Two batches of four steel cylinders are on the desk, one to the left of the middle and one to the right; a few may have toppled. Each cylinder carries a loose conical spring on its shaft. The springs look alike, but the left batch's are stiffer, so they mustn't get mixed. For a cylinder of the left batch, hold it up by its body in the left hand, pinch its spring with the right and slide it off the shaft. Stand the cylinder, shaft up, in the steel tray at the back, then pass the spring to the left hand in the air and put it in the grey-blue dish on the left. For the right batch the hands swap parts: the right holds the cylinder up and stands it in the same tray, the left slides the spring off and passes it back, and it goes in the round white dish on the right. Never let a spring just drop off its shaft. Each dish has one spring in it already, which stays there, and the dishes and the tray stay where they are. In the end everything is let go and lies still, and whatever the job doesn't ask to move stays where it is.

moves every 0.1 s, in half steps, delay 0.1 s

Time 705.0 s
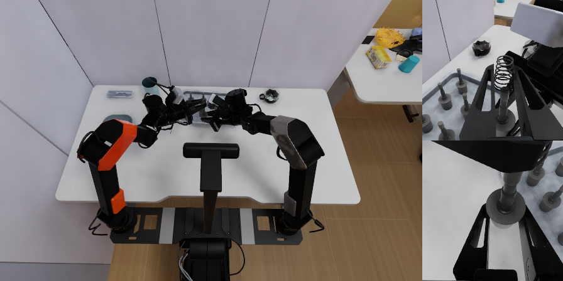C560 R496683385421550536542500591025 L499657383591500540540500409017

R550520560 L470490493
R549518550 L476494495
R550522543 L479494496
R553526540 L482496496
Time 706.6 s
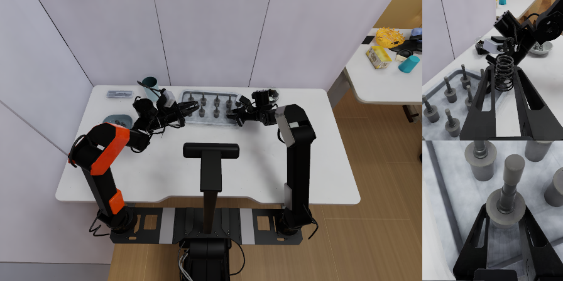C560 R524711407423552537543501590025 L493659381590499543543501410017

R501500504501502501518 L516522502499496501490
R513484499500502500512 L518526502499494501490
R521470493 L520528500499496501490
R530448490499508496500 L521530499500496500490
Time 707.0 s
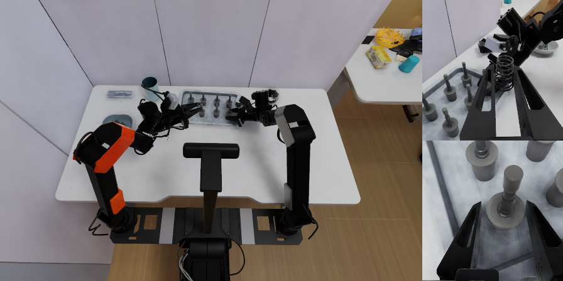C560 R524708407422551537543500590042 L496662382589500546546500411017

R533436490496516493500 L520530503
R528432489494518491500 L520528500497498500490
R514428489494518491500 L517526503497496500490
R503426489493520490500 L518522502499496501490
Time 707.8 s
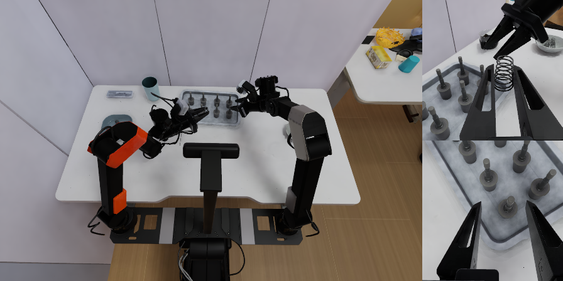C560 R528684402438562548562501578040 L502669383586499551551500414017

R474440464492518491500 L518518504499496501490
R479446476497512494500 L516514502
R479454473496514493500 L516512504
R476458467493518490500 L517510509501496499490
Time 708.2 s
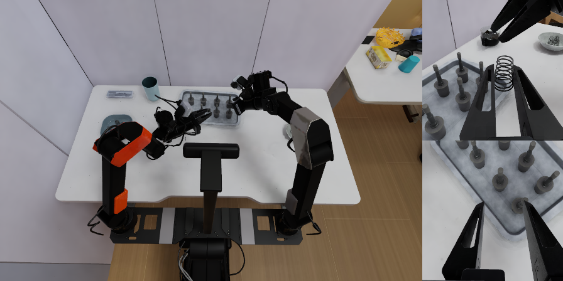C560 R524674396448568551571502570036 L505672384585501553553499415017

R466452460493516490500 L517510509
R475456471497512494500 L517512503500498500490
R473474478497510497494 L514508506
R473492484496510496494 L513502507501498501490
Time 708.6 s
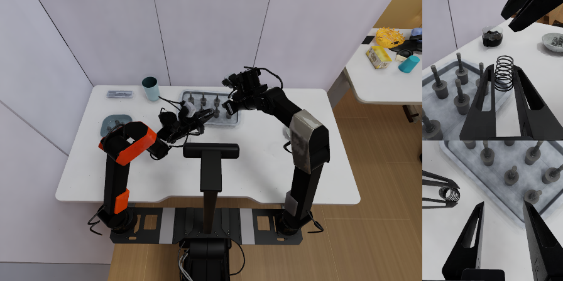C560 R518667389456572553578501563034 L507674385584500554554499416017

R470498484496508493500 L510502507
R477502488496506496500 L510502504
R483500491497506497500 L507502504500498500490
R489500494499506496500 L506502503
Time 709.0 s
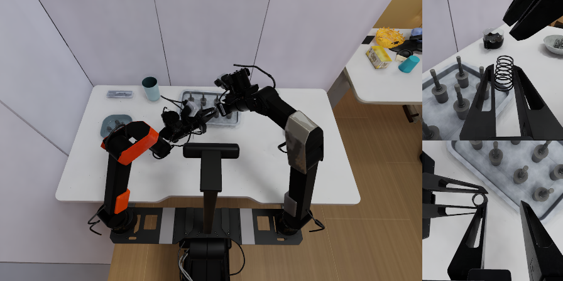C560 R513666386460574553580501560031 L509673386583500556556500417017

R489500494497504497500 L506502503
R489502494497504497500 L506502503
R490502496499506496500 L504502504499498501490
R490502496497506497500 L504502504
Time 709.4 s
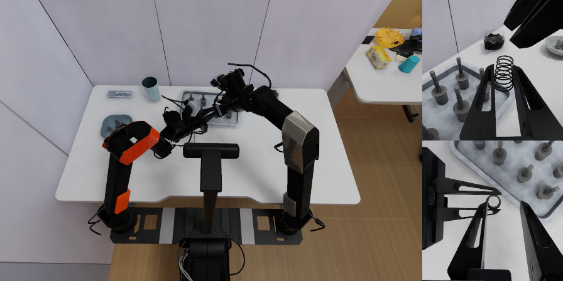C560 R510665385462575554582500558031 L510674387583500556556500417017

R496502499
hold
R506502503
R506502503
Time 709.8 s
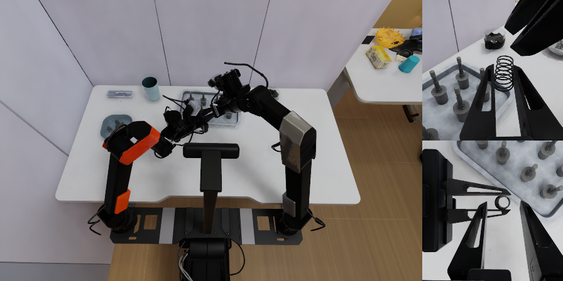C560 R509665384463576553582501557031 L510673387583500556556500417017

R504502501
hold
hold
R499518507
R493532513
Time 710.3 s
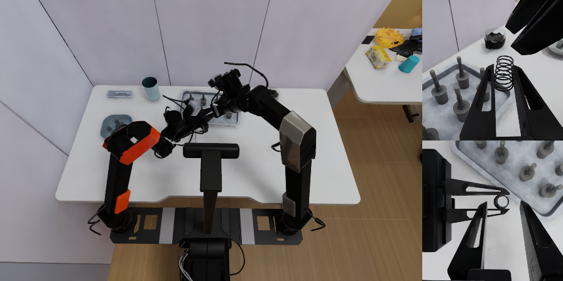C560 R509666385463576554582500557031 L510674387583500556556500417017

R493538513500500500495
R496534507500498500495
R500518503500500500479
R500506500500500500482
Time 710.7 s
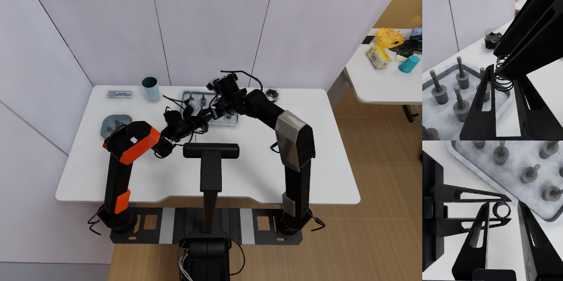C560 R508673386463576553582500557017 L510674387582501557557500418017

R499498501500500500492
R499498501501500499494
R500498500501500499494
R500498500501500501494
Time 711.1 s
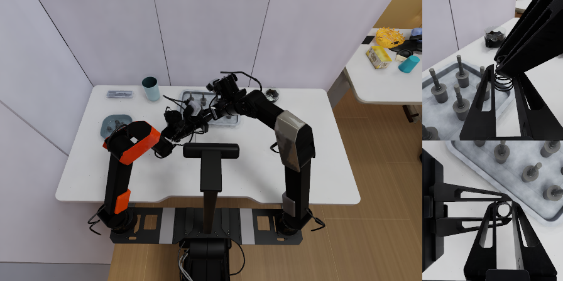C560 R508672386464577553583500556015 L510674387582501557557500418017

L499498499501500499514
L500500500501500499514
L500500500500500500510
L500504500
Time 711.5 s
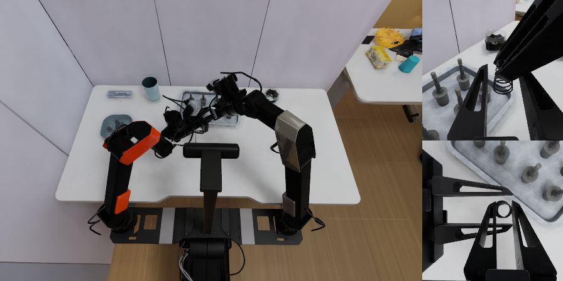C560 R508672386463576553583500556015 L510673387582499557557500418029

hold
hold
hold
R510488499 L497500497
R518478499 L493500496
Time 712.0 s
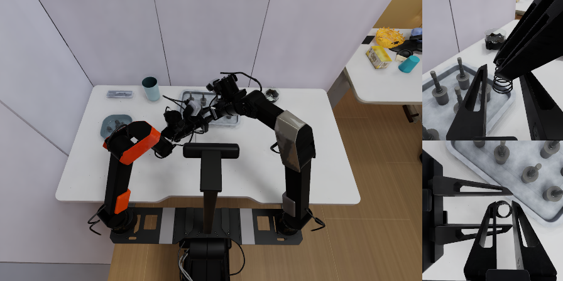C560 R508672386464576553583500556015 L510673387582500557557500418029

R547482496 L490500493
R568488492501504499490 L487500493
R569498491500506497490 L487496496
R565508489 L487496496
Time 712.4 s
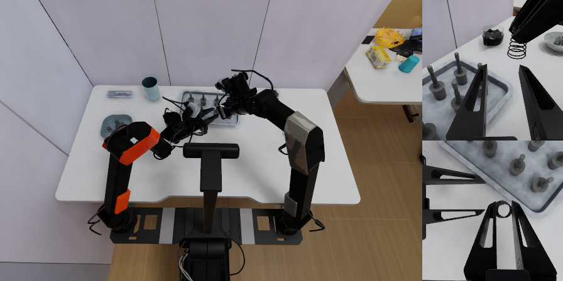C560 R519669385465576554583499555015 L509675385583501556556500417029

R569514488499504499490 L486496494
R579520487497506497490 L484496496
R552508491 L487494498
R552510491500504500490 L484494498
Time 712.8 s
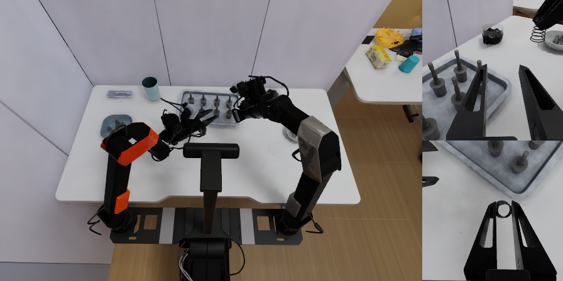C560 R531672383467577555585499553014 L508675384583501556556500417029

R560514489500504500490 L480496497
R578520488497506500490 L477496497
R551510492 L482496498
R554510492500506500490 L480494497
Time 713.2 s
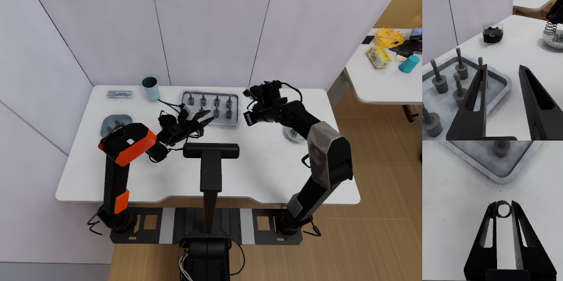C560 R543675382468577555586499551014 L505675383583501556556500417029

R561514488 L476496495
R578518488499506499490 L473496495
R554510492499506499490 L479496498
R551510492499506499490 L479494498501498499508
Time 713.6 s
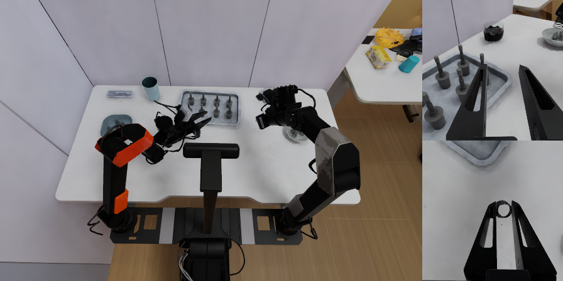C560 R554678380470578555587499549014 L502675381583501556556500417029

R560514489 L475494497501498499508
R578518488500506500490 L472496497
R554512492500508500490 L479496498
R552510491499506499490 L479496498501498499506
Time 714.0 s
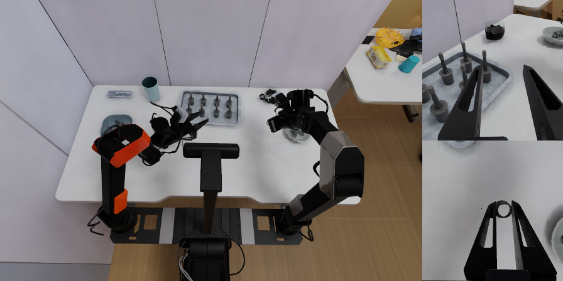C560 R565680378471578556588499547014 L499675380583501556556500417036

R560512489501504499490 L475496497500498500506
R578516488500508500490 L470496498
R552512491 L477494500
R554512492499506499490 L477494500501498499507
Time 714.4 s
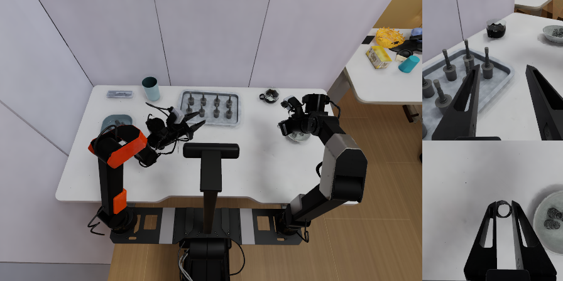C560 R577683376473578557589498545014 L495675379583501556556500417042

R561516488499504499490 L476496498501500499507
R577520487497508500490 L470498498
R551516489496506501490 L476498501
R551518489496506501490 L476496501499496499507
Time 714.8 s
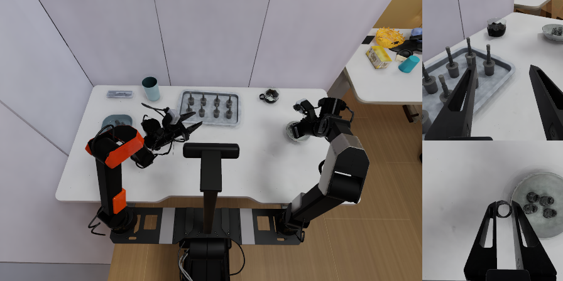C560 R588685375475578558590496543014 L492675379583501556556501417048

R558520488497504500490 L475496500500498497507
R569522488497508500490 L473494498
R551518489499506501490 L477494500
R535522493 L480494500501498499506
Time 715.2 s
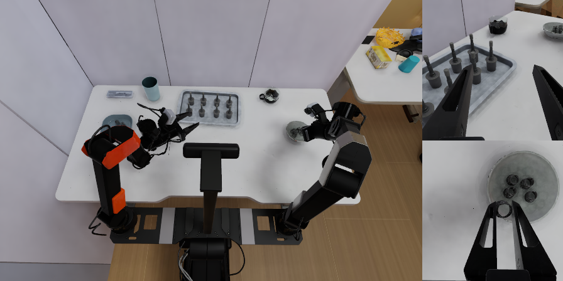C560 R599688373477578558591496542014 L488675378583502556556500417055

R527528496 L482496501503498497506
R523528497 L482496501
R517524497497502500490 L484498501
R514518500 L486498500
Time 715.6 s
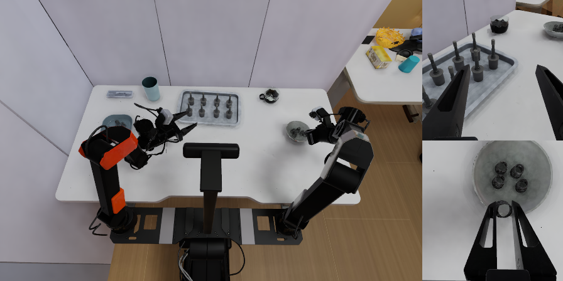C560 R603693372477579558591497541014 L486675378583502556556500417060

R511514500 L487498501
R511514500 L487496501
R511514500500502500490 L489498500
R510512499 L489498500
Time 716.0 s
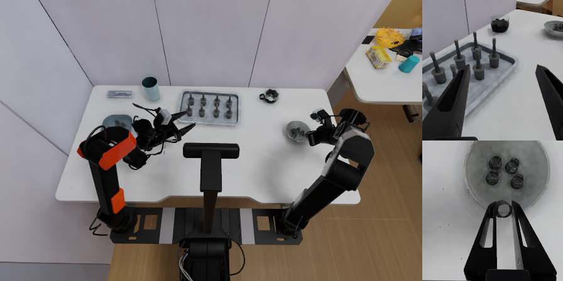C560 R605695373478579557591496540014 L485674377583502556556500417060

R509510497 L490498501
R504506499 L491498503
R503504500 L493498501
L493498501
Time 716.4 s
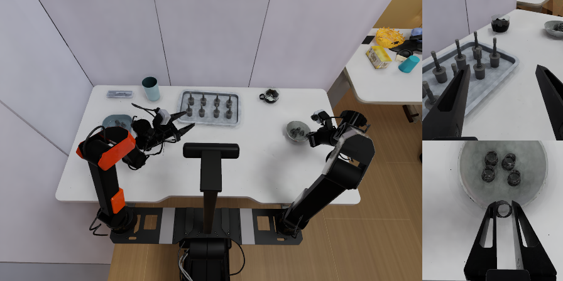C560 R606697372478579557592496540014 L484674377583502556556500417060

L496500501
hold
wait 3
R494502511500510500490 L500500500500500500500
R490504521500518500490
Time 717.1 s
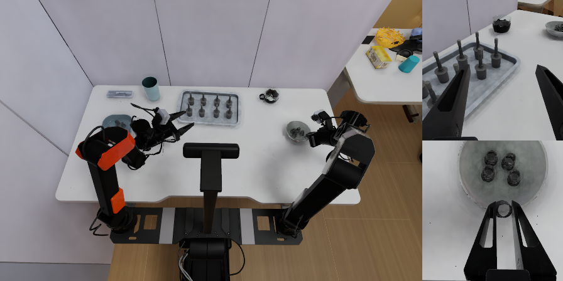C560 R607697373480579558593497536014 L484674378583502556556500417060

R481510529500522500490
R480516534500526500490
R484528521501516499490
R489538508501506499490
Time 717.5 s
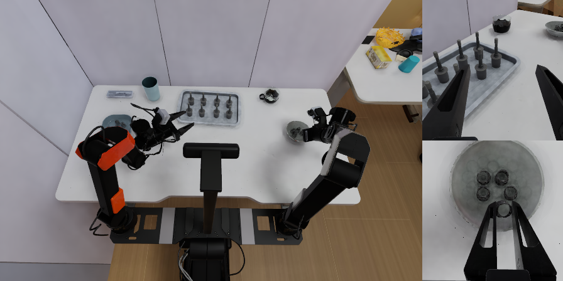C560 R604700379489578562598496522014 L484674378582502556556500417060

R496536499
R496530496
R499514499497500500514
R499506499497500500508
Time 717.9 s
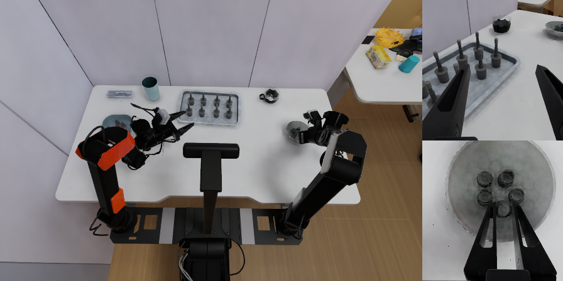C560 R604705379490578561598497520016 L484674378582502556556500417060

hold
hold
hold
hold
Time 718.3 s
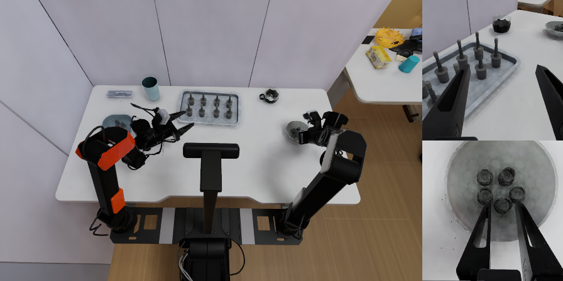C560 R604706379490579561598497520022 L484674378583502556556500417060

hold
R499488501
R500478500
R500458500
R501444499
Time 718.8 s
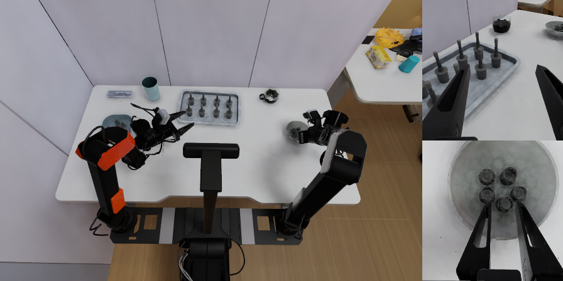C560 R603703378489580559598498520022 L484674378583502556556500417060

R504422496504500499518
R506410492504500499518
R507410490504502499526
R506420492503502500517
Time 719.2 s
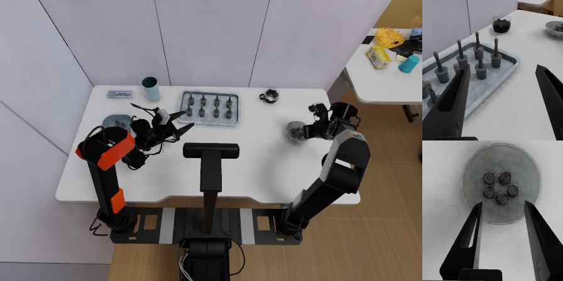C560 R604688376490579560598497520047 L484674378583502556556500417060

R503454494503500500508
R503480500
hold
hold
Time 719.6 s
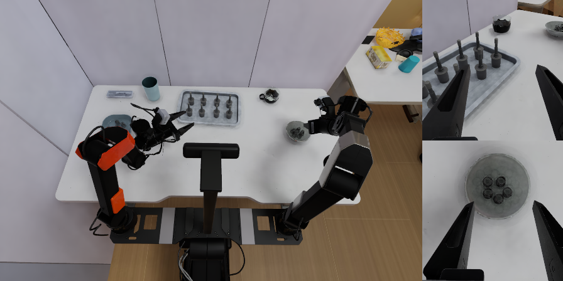C560 R604681376491578561598496520055 L484674378583502556556500417060

hold
hold
hold
hold
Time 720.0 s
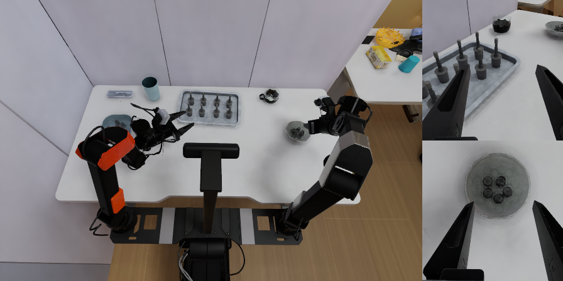C560 R604681376490578561598497520055 L484674378583502556556500417060

hold
hold
hold
hold
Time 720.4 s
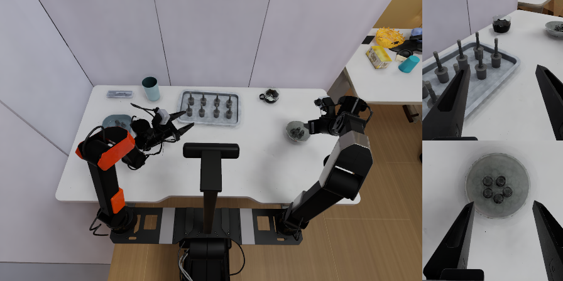C560 R604681376490578561598497520055 L484674378583502556556500417060

hold
hold
hold
hold
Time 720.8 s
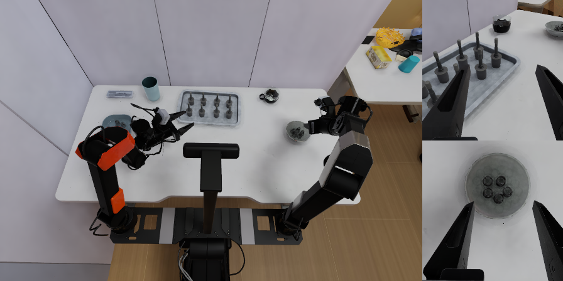C560 R604681376490578561598497520055 L484674378583502556556500417060

done
